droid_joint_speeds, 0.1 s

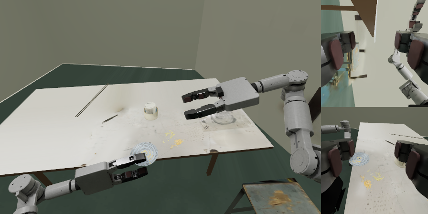R joints -41 78 107 -57 70 114 -82, 613 -112 226, 3 94 -34, 100 -3 0, 101. L joints -89 -106 65 -98 -77 99 -2, 459 83 2, 31 -95 0, 0 0 100, 100. Torso joints 169. Base. Camera 59 2 659, 79 0 -62, 0 -100 -1

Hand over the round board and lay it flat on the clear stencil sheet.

[0.00, 0.00, 0.00, 0.00, 0.00, 0.00, 0.00, 0.00, 0.00, 0.00, 0.00, 0.00, 0.00, 0.00, 0.00, 0.01, 0.000, 0.000, 0.000, 0.00]
